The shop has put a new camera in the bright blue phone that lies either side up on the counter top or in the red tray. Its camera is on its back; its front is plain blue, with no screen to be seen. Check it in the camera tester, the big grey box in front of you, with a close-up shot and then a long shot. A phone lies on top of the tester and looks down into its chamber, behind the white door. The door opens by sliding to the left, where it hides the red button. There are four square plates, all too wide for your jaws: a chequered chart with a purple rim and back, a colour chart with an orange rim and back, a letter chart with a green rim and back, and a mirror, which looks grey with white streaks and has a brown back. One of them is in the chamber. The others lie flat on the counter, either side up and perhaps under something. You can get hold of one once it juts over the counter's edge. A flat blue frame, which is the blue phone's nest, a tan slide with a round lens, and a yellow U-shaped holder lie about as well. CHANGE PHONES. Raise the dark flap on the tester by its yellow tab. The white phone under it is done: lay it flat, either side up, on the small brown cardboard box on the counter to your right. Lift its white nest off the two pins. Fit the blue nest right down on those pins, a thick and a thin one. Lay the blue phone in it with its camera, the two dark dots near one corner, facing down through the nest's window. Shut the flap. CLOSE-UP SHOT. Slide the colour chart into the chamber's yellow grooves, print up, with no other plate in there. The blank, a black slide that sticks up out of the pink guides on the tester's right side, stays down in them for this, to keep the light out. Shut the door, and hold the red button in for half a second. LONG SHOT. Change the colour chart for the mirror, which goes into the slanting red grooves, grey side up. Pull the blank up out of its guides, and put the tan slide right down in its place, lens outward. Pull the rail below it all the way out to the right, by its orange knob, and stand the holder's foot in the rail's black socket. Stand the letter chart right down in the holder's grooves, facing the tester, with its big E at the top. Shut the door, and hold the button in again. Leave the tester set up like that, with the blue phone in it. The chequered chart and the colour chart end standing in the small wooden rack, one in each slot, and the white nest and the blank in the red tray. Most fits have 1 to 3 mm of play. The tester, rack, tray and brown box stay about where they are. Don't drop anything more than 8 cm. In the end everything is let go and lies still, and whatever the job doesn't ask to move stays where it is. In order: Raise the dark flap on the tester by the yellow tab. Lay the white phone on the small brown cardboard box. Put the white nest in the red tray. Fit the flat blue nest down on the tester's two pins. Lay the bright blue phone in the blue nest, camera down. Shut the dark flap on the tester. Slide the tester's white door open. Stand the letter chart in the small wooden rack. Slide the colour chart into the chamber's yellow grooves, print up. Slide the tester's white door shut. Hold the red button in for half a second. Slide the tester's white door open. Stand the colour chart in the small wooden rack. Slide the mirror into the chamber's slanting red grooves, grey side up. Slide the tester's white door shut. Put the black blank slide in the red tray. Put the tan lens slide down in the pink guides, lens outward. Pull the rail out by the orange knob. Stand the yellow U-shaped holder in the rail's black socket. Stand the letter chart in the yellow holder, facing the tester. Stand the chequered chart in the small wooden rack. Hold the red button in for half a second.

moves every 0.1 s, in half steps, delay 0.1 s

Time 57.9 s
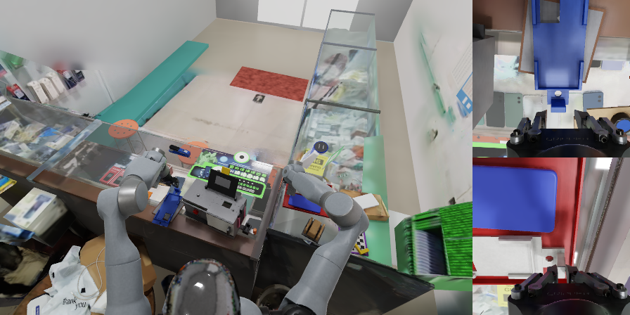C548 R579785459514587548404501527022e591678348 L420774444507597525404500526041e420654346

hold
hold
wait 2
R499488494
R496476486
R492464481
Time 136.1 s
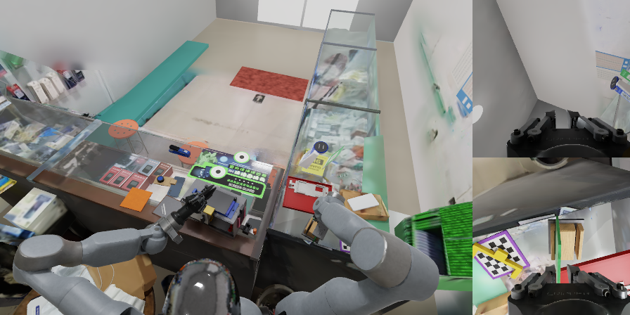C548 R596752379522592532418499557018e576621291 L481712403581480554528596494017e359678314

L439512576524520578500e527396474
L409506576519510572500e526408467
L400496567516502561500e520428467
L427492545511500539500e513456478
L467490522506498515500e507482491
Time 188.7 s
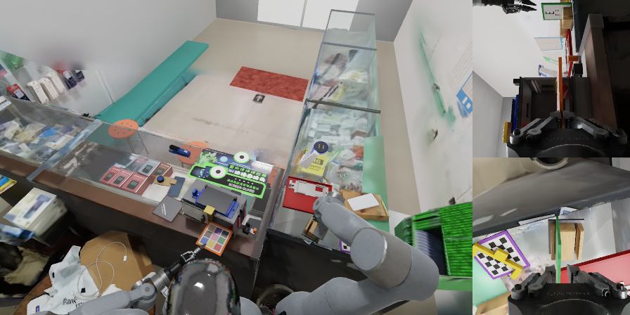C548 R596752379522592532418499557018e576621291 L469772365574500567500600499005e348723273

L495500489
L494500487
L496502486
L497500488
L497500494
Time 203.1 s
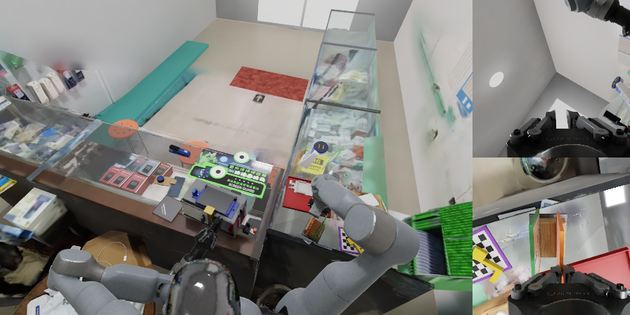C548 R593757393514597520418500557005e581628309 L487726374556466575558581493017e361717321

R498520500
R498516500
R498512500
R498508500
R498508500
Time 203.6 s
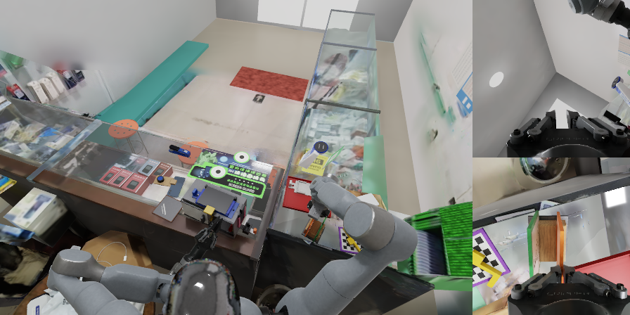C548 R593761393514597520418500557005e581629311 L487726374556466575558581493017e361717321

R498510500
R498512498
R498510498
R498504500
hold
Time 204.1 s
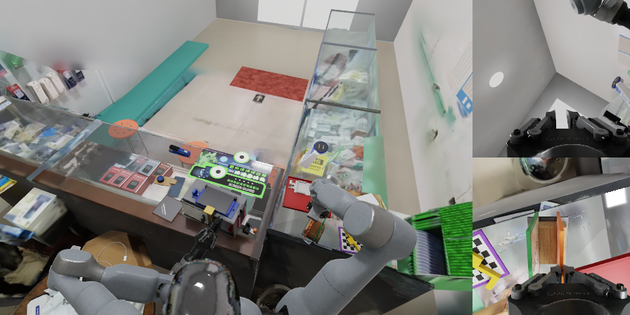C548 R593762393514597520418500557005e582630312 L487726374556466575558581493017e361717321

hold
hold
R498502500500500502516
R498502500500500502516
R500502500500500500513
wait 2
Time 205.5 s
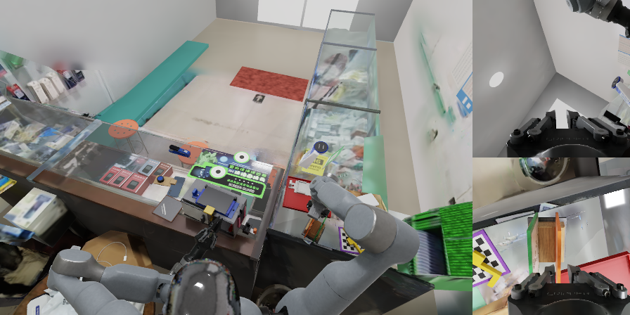C548 R592756392514597520418500557019e581627308 L487726374556466575558581493017e361717321

R497466492
R497482494
R500494498
hold
hold
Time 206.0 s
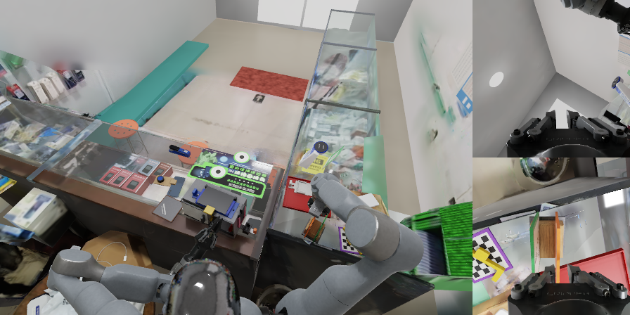C548 R591752391514597520418500557019e579625304 L487726374556466575558581493017e359718317

L483506512500498500500e492502487
L437524546500488496500e472510451
L371552585500474498500e452516407
L305580601499466504500e442504370
L252596593500462514500e441478346
L224598567499466526500e453448347
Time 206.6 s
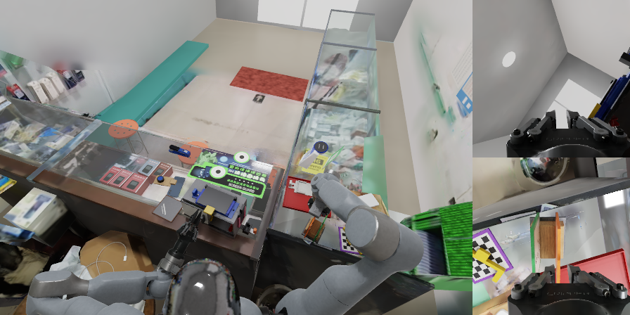C548 R591752391514597520418500557019e579625304 L451739391540467585558581504017e351715297

L222584537498474534500e467420363
L247556511497482541500e480408392
L306532498495488537500e493416426
L380512495497494523500e499444460
L453504498499498508500e501478488
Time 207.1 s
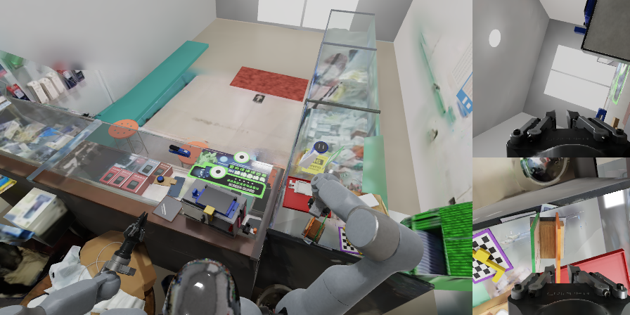C548 R591752391514597520418500557019e579625304 L397752393536480591532594508017e344699271

L490500501
L500498502
hold
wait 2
L494500501500500502500e500496498
L478504499497500508500e501486492
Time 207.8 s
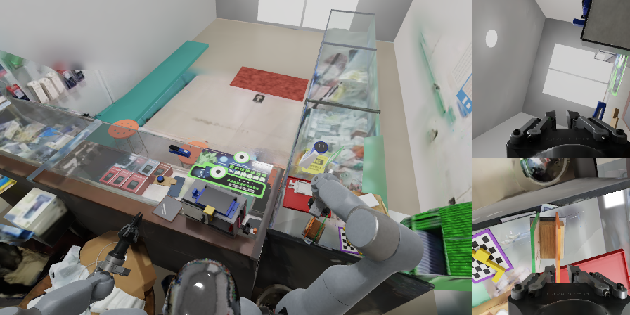C548 R591752391514597520418500557019e579625304 L396752393536480591532594508017e345696269

L455508496496500519500e502468484
L431510493494498529500e503452479
L414512491491500537500e507436479
L402506490487502544500e512420482
L392502493484504552500e519408494
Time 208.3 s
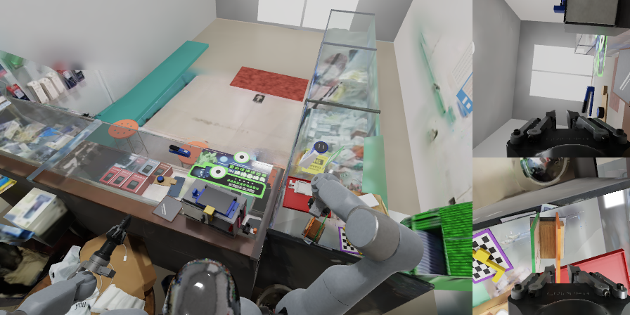C548 R591752391514597520418500557019e579625304 L380754391539497592506600501017e347683267

L391494497481508559500e527396507
L396486505478512565500e535388524
L407478518474516570500e546384545
L426474533473522572500e555388568
L452474550471528572500e563398589
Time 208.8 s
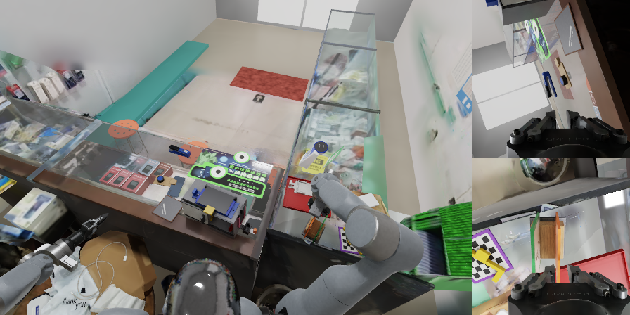C548 R591752391514597520418500557019e579625304 L356751393540540582449584484017e357657275

L479478571471534572500e574412610
L513486589470538570500e582430627
L547502603472542566500e588450636
L584522610475544560500e592474642
L612546609476546553500e594498641
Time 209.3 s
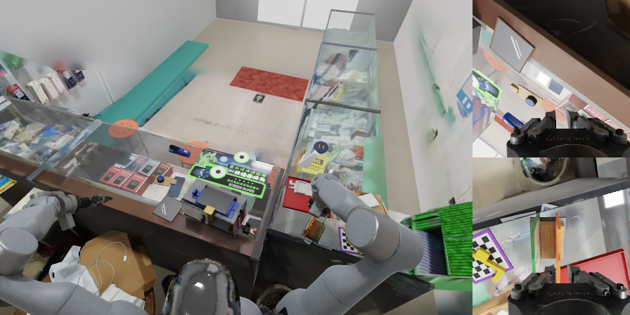C548 R591752391514597520418500557019e579625304 L362751415526580554406534494017e377641305

L639564600478546547500e593518635
L656578587481546539500e592534624
L666586570484544530500e586546610
L658590551487538524500e578552593
L648584536490532517500e568550574
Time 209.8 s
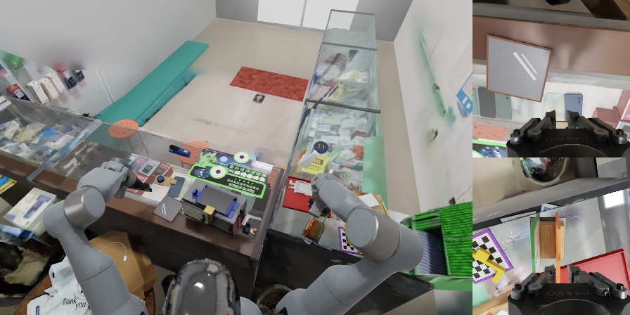C548 R591752391514597520418500557019e579625304 L402771435514594531405504530017e399647334

L624570521492526513500e556546558
L592552511495520509500e541536539
L551528508499512504500e523522521
L517510506e509510509
L499498506
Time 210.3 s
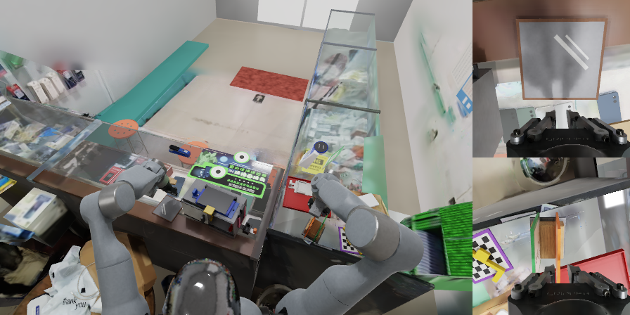C548 R591752391514597520418500557019e579625304 L422783437512596525410500544017e409655344

L499496504
hold
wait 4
L500506504500500500518
L500514504500500500518
L502520502500500500530
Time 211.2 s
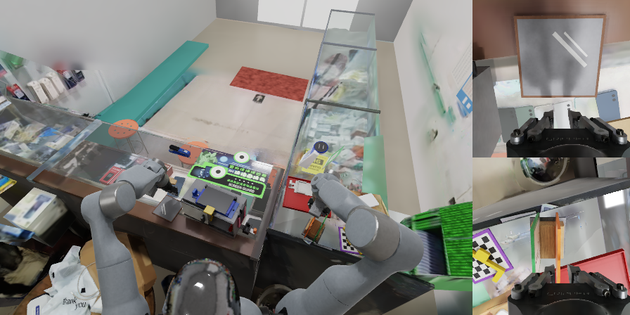C548 R591752391514597520418500557019e579625304 L422783438512596525410499544032e409656345

L504520501498500500521
L504520503500500500526
L504520503500500500516
L502522498500500500514
L501522496500500498507
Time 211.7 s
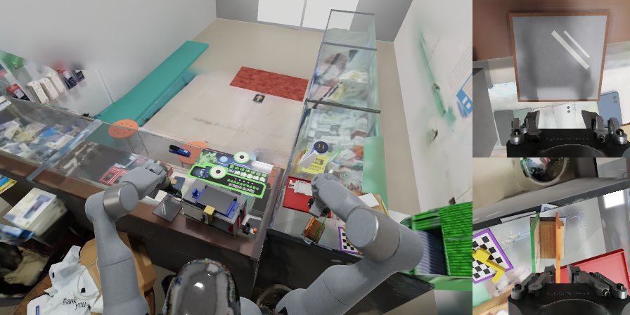C548 R591752391514597520418500557019e579625304 L422788439511596525410499544065e409658346

L496514482
L488508467
L480502456e467482478
L475502449e463478474
L479504442
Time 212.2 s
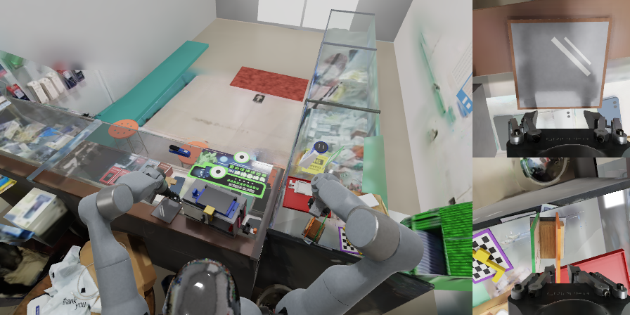C548 R591752391514597520418500557019e579625304 L418789432512596526410499544069e405656344

L479504442
L479506448
L482506456
L488504465
L488502471
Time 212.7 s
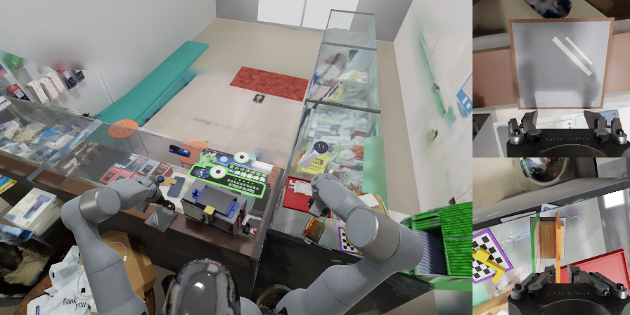C548 R591752391514597520418500557019e579625304 L414790422512596525410499544069e400651338

L496482486
L500460500
L501448506
L500450504
L498472498
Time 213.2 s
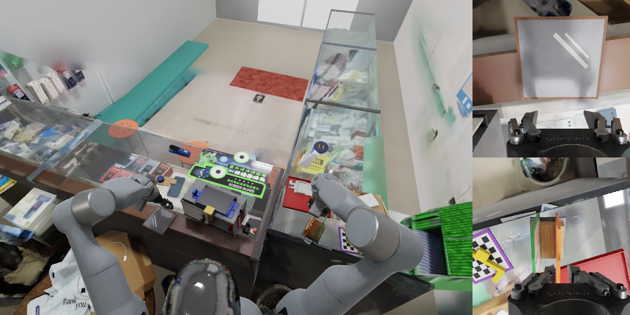C548 R591752391514597520418500557019e579625304 L414781421512596525410500544069e399647334

L500494496
L499506492
L500504496
L500504496
L500504496
L500502496
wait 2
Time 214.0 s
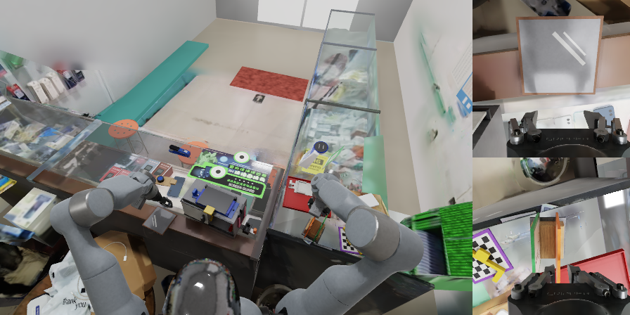C548 R591752391514597520418500557019e579625304 L414780420512596525410500544069e399645333

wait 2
L496500499e498500498
L483496496500494496500e483502492
L465492492501488488500e461504481
L446488489502482482500e439506467
L433486482501478478500e426512457
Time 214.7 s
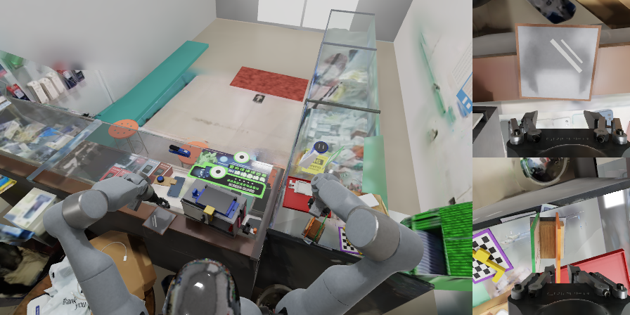C548 R591752391514597520418500557019e579625304 L407779418517595526407506537069e391647329

L426488475502474471500e412518444
L422492469504470465500e405526433
L425498461503468461500e400538424
L432502454505468457500e399550414
L441508449506468453500e402562405
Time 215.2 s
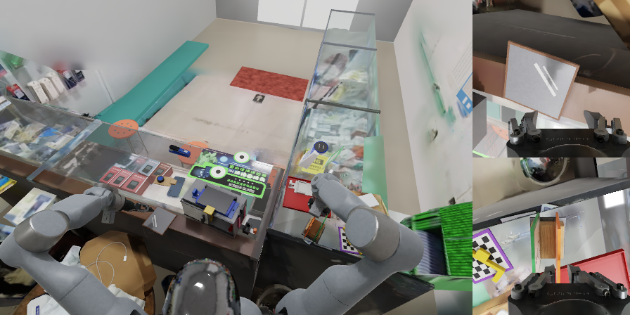C548 R591752391514597520418500557019e579625304 L390778408539585534408536514069e369656312

L453516445506466451500e407576401
L469520445508468449500e417590398
L489522447509470444500e429602400
L504526449509472442500e443612402
L518526453509474444500e458618408
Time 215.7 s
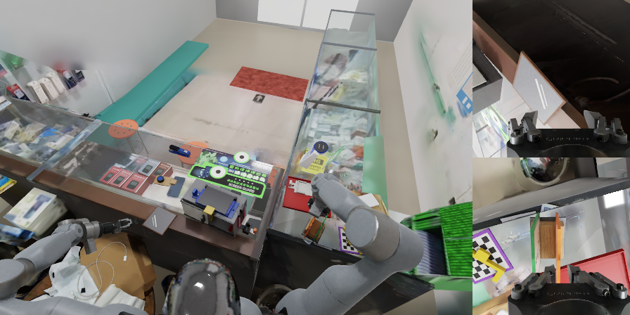C548 R591752391514597520418500557019e579625304 L384784394562558553435575495069e350678287

L528522462509476446500e473620415
L540518469511478446500e486620423
L547514474512480448500e498616434
L552510481510484452500e506608449
L545504486509484459500e512594454
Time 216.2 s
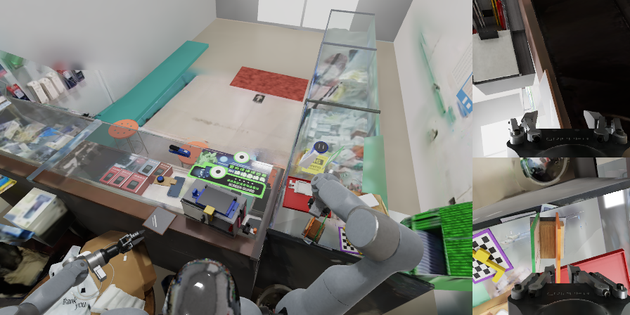C548 R591752391514597520418500557019e579625304 L395789385570521569477597494069e345707269

L543500493510488465500e516582464
L538498495509490473500e517568474
L528498499506492481500e514548482
L516496500502496488500e509528491
L504498501e504512498
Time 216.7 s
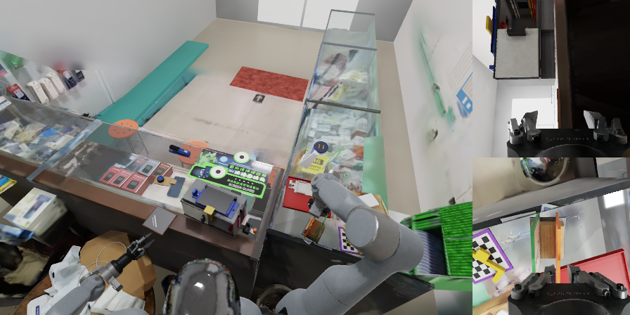C548 R591752391514597520418500557019e579625304 L404790383567502574499600498069e348723262

L499498504
L496498502
hold
hold
L501500506502500500485
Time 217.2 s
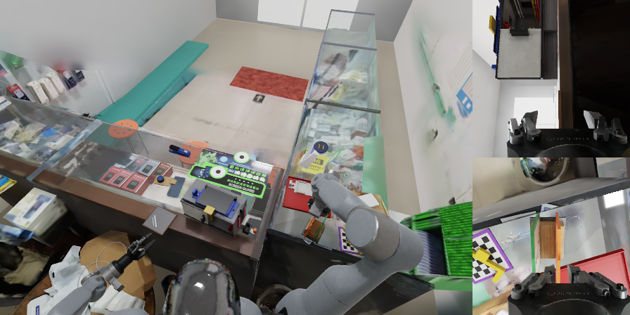C548 R591752391514597520418500557019e579625304 L404789383567501574500600498069e349724262

L503500510502500500485
L505500511500498500476
L507500509498498502484
L509498511500500500481
L510496513502500500488
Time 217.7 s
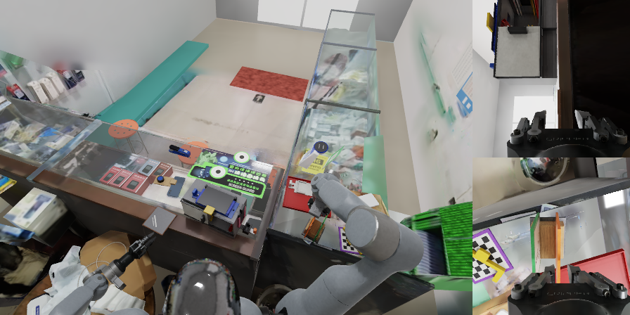C548 R591752391514597520418500557019e579625304 L405789385566501575500600499039e349726262

L512498517500500500481
L516502518500500500486
L521498522500500500491
L521500520
L512496513502500500479
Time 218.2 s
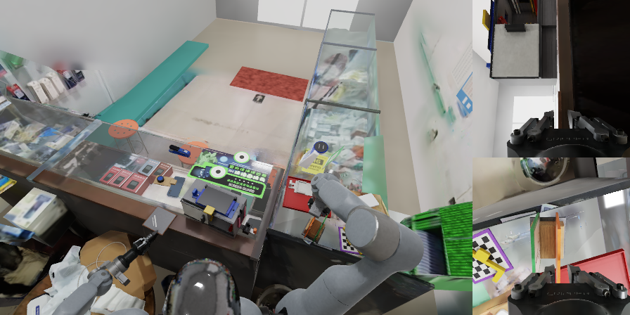C548 R591752391514597520418500557019e579625304 L408790390566502575499600498021e350730262

L504496503502500498479
L502502500500500500488
hold
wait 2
L500486500
L500474500
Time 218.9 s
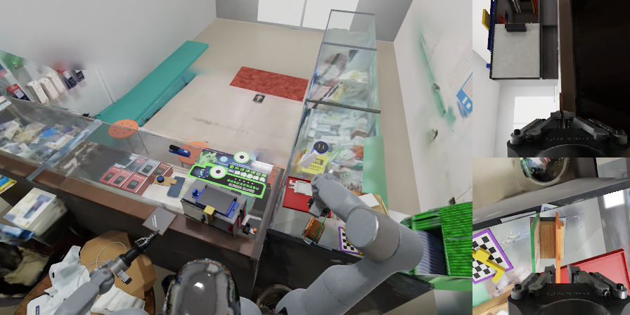C548 R591752391514597520418500557019e579625304 L409789390566501575500600499005e350729263

L500462500
L502458500
L504472500
L504490500
hold
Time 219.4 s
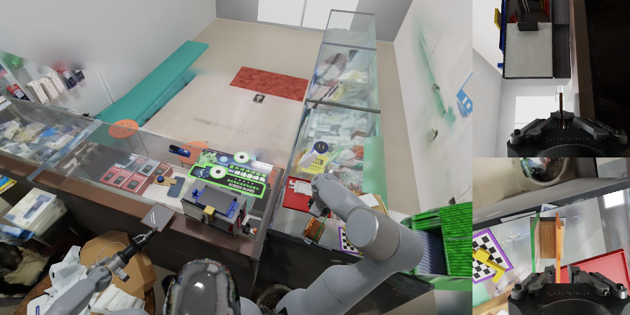C548 R591752391514597520418500557019e579625304 L409782391566501575500600499005e348722264

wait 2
L503496494e498492502
L511486476502502498496e491466507
L525470455503502496496e482432520
L538466433503502496496e480402533
L549464411e486384550
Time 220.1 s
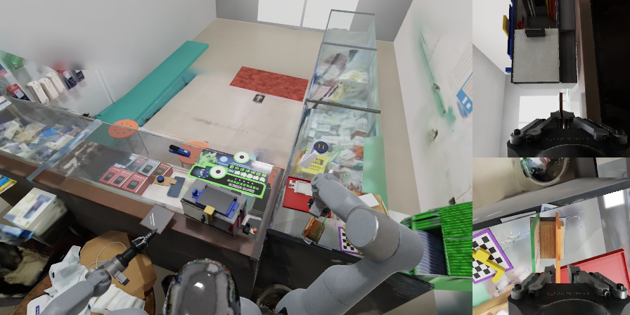C548 R591752391514597520418500557019e579625304 L412776383566497575501600502005e346710269

L552462397500504496496e494376567
L549460391e506380580
L549462391494502499496e518392595
L544462400494500501496e528406597
L537466413494500503496e531430589
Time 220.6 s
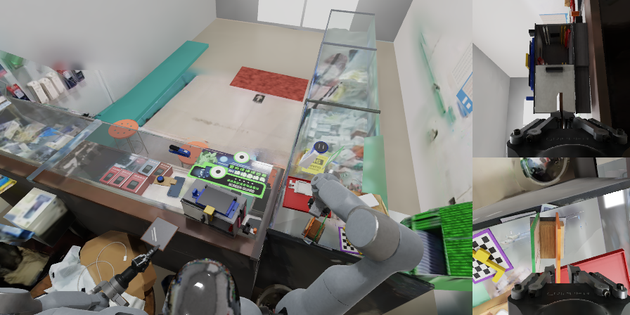C548 R591752391514597520418500557019e579625304 L422766358566497575501600502005e347684286

L530476434494500503496e529452571
L519484461496502502496e520472546
L510494483e508488519
L501498496
hold
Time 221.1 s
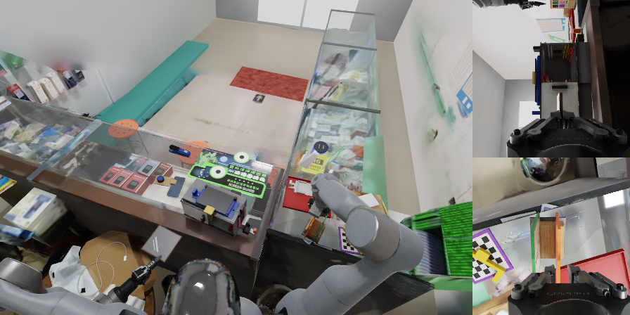C548 R591752391514597520418500557019e579625304 L426763349566500575500600500005e352675298

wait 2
L504500498e500500500
L513506494498502500496e497504494
L527514487494506501496e492508485
L542516481494508501496e489514475
L553520475494510501496e486522469
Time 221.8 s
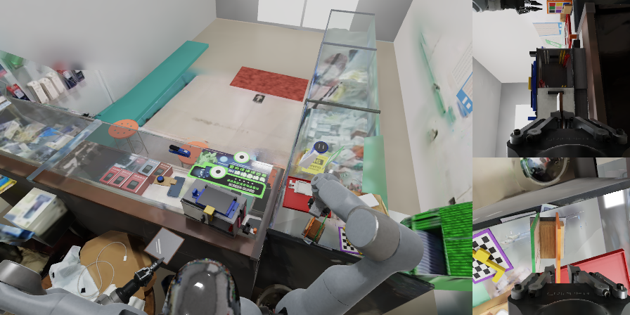C548 R591752391514597520418500557019e579625304 L430765347569504572498600497005e350677295

L563524470494512501496e484530466
L571524469496516502496e483534460
L579524468497518506496e482538456
L585522467499518508496e484542452
L587518467501518508496e486548449
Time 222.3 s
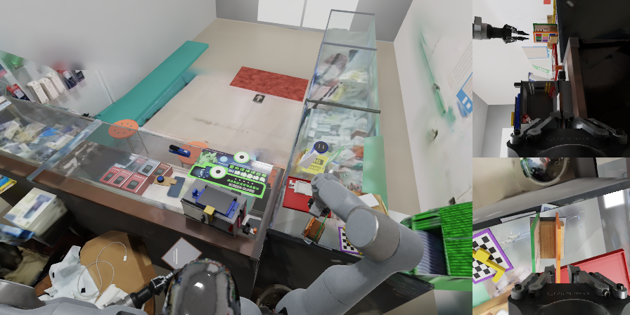C548 R591752391514597520418500557019e579625304 L449773337579511561491599493005e347686285

L585518471505516511496e488554449
L582516478510516515496e492556451
L577512486512514517496e494560450
L570508497517512520496e498562452
L563506506519508520496e501564456
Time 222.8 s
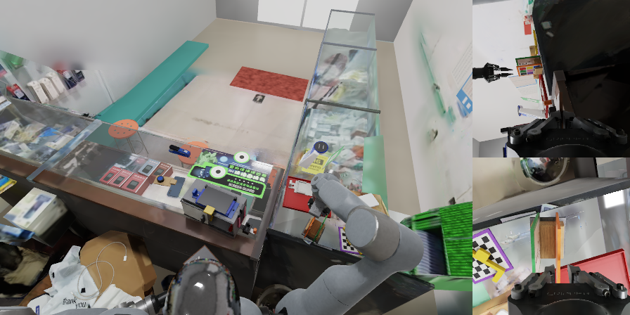C548 R591752391514597520418500557019e579625304 L469780332584520550474597504005e345700273

L555502517521504522496e505568457
L542496531523500523496e509566459
L531488542523496521496e512564464
L522482550523492521496e514564468
L513476557525488519496e517562474
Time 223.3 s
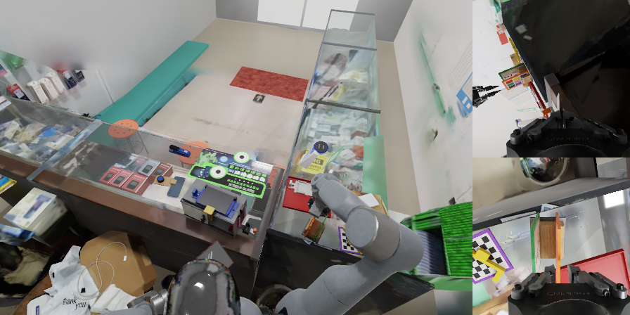C548 R591752391514597520418500557019e579625304 L478780340578529555454586521005e347716263

L507468560524486517496e517558478
L499468559522484515496e518554482
L495464553520486512496e516546484
L490466546515486510496e515538488
L489470540513488508496e513530490
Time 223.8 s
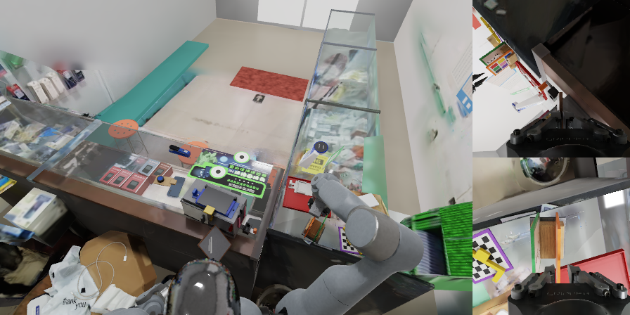C548 R591752391514597520418500557019e579625304 L477774354566528570439574528005e350728258

L492474529511490505496e509524495
L494484519506494503496e506514497
L499492506e504506498
L500496502
hold
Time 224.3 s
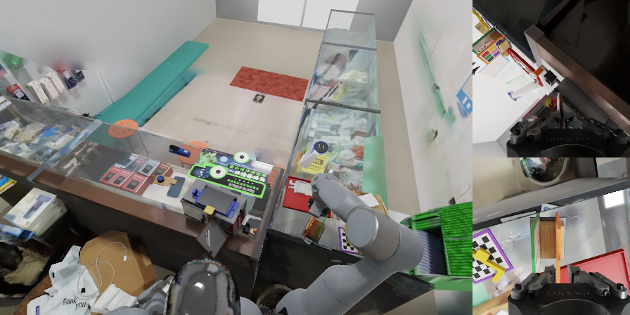C548 R591752391514597520418500557019e579625304 L476770358562526574436571529005e352731257

hold
hold
L500496504
L501494506
L503494512
L506496515
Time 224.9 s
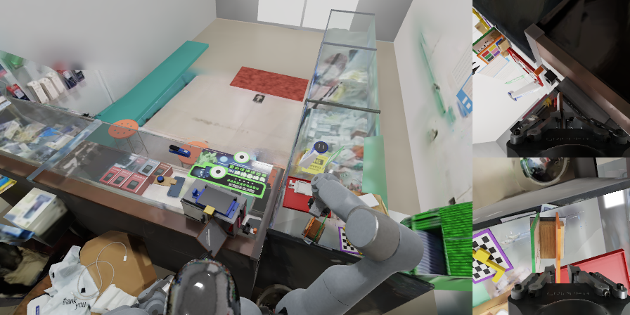C548 R591752391514597520418500557019e579625304 L476769358562526574436571529005e352733257

L506498517
L504504516
L498498514
L490490515
L496494513504496500496
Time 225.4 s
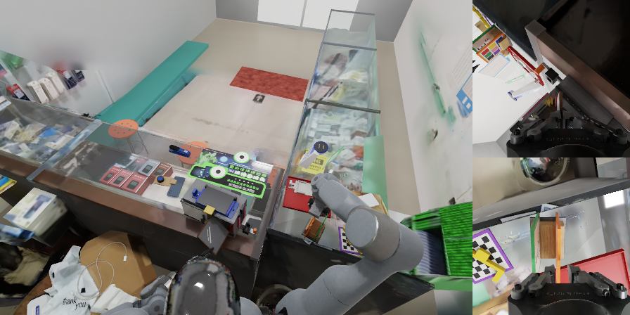C548 R591752391514597520418500557019e579625304 L477769361562526574436571529005e354737257

L506500513508492497496
L505500511506494497496
L503500512506494497496
L503500512506494497496
L506500513506494497496
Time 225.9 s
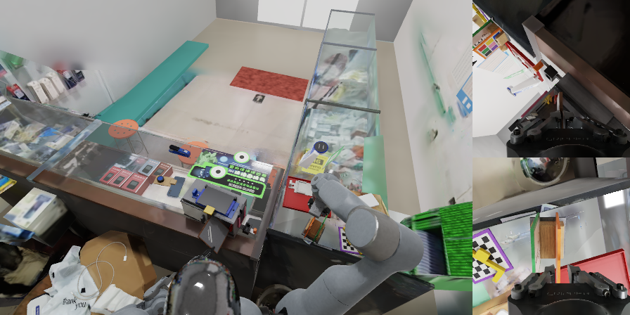C548 R591752391514597520418500557019e579625304 L479770362560522577436571529005e358742256

L501498510504496500496
L501498510504496500496
L503500512
L503500512
L501500508
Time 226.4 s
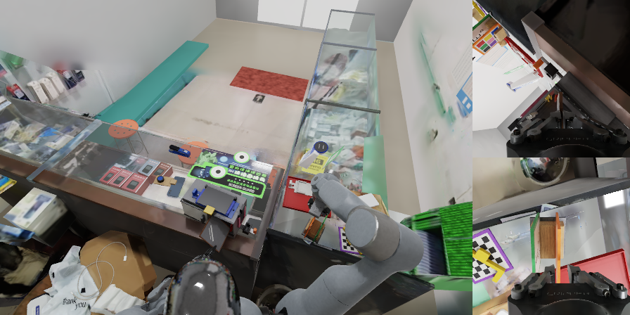C548 R591752391514597520418500557019e579625304 L480771364558520579436571529005e361747255

L499498504
hold
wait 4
L506500519
L515500536
L522500548
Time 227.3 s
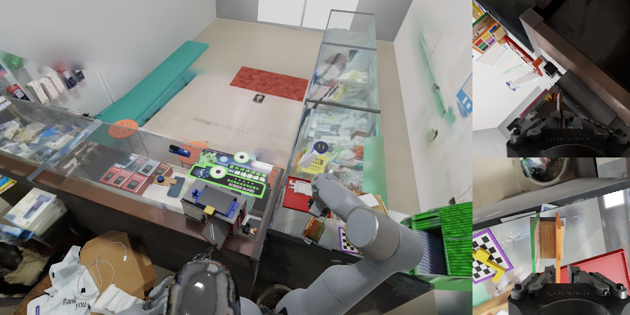C548 R591752391514597520418500557019e579625304 L482770368558520579435570529005e364751257

L527502551
L527502551
L527502551
L516502530
L515504524
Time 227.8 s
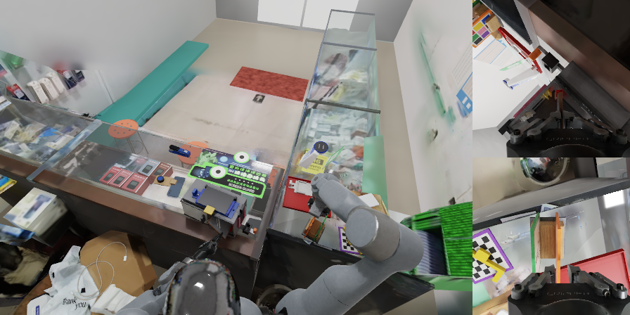C548 R591752391514597520418500557019e579625304 L487770380558520579435570529004e372763265

L516504528
L518502530
L510502519
L510502515
L510502515
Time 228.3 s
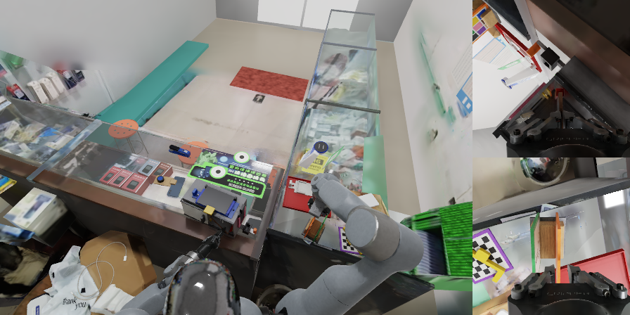C548 R591752391514597520418500557019e579625304 L490770386557520579435570529004e376767269

L510502513
L507502511
L507502509
L507502507
L507502507
